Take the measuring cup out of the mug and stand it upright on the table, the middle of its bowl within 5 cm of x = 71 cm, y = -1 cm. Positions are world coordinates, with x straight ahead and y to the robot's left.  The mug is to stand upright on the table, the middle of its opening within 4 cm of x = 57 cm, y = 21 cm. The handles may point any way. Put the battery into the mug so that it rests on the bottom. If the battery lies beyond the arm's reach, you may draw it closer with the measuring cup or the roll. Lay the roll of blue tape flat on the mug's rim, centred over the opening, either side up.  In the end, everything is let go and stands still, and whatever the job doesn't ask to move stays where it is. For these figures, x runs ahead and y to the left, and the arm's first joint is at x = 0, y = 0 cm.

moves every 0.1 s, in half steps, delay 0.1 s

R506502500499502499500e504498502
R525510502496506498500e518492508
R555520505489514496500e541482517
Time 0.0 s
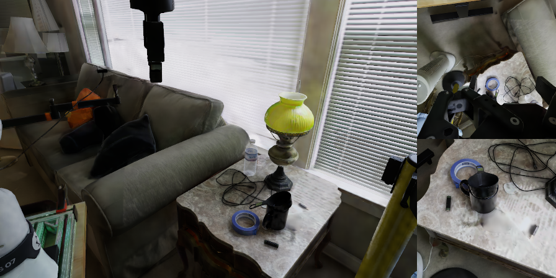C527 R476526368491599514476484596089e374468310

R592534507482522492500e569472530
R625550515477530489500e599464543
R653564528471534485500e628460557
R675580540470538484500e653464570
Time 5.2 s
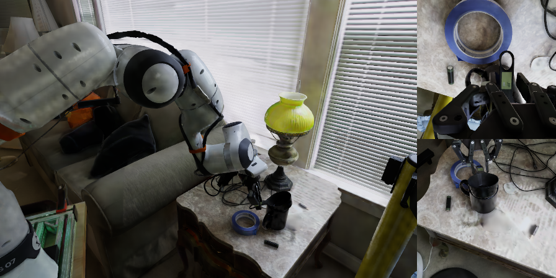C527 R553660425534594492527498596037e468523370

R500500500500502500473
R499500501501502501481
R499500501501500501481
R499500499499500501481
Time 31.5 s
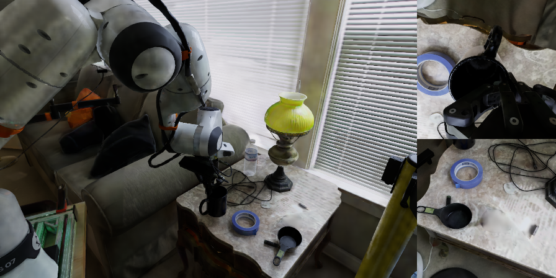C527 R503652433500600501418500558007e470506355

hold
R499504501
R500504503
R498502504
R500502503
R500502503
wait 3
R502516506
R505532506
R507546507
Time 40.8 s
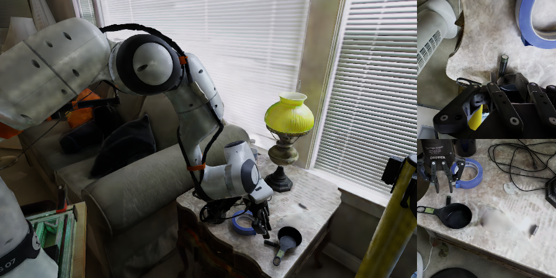C527 R555666396537591483537502593035e467521370

R511560498501502492500
R512550495
R509540498
R506528500
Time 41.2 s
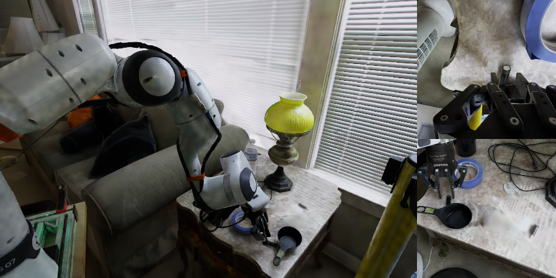C527 R556673395540590483537501593035e466529374

R504516502
R501510501
R500508500
R497508500
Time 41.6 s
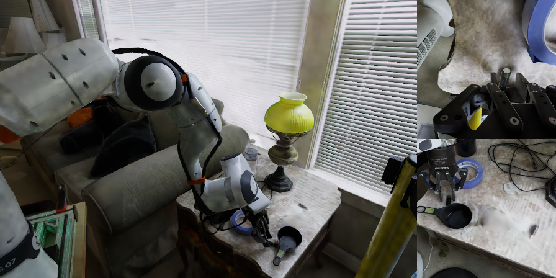C527 R557675395541590483537501593035e467531374

R497510500
R497510500
R499508499
R500504500500500500465
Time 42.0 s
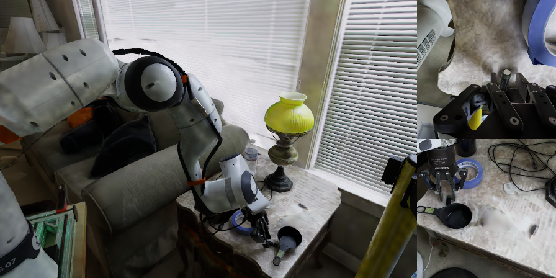C527 R556676396541589483538501593035e467532374

R501500499500500500465
R503498500500500500468
R501498499500500500479
R501500499500500500486
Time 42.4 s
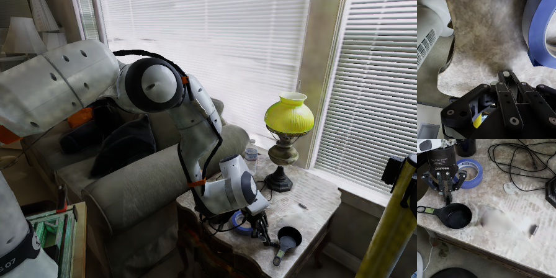C527 R557677396541589483538500593014e467532374

R500500497500500500487
R499500499501500501487
hold
hold
hold
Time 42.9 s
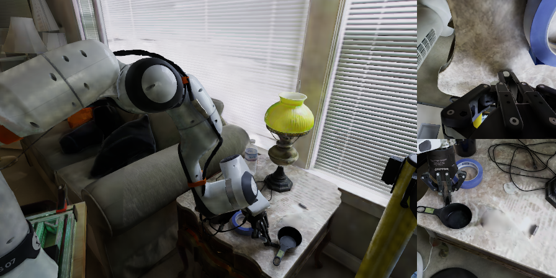C527 R557676395541589483538500592014e467532374

R497500503
R490490501
R483478499
R475462496
R465446491
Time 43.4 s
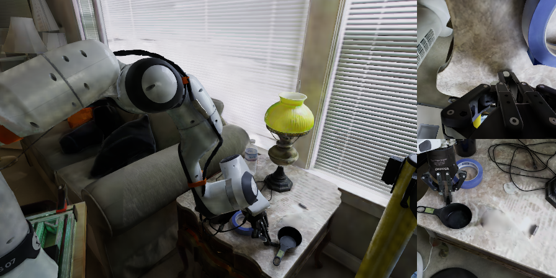C527 R557676396542589484538500593014e467532374

R462418488
R464396486
R455390497497504505490
R444394507498504510490
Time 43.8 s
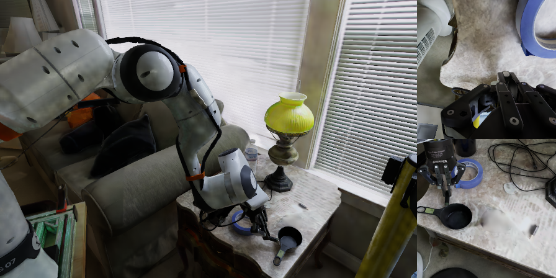C527 R555670396542590485537498593014e466526374

R422414518499502517490
R406432527500500521490
R403446527500500524490
R401452527501502526490
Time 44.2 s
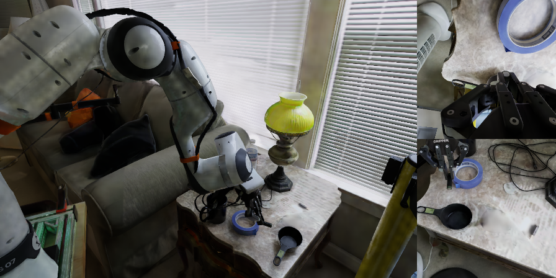C527 R550659402539591488537496593014e464514371

R402452528500502527490
R402452528501502528490
R402450531501500528490
R402450531501500528490
